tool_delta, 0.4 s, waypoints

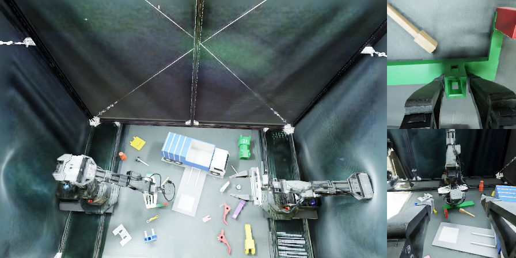R 191 945 209, -100 -1 2, 2 1 100, 63. L -186 1228 221, -2 100 1, 14 1 -99, 26. Camera 1257, 3 90 44, 100 -3 0

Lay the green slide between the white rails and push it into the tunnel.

R500500500 L534502447500502508474
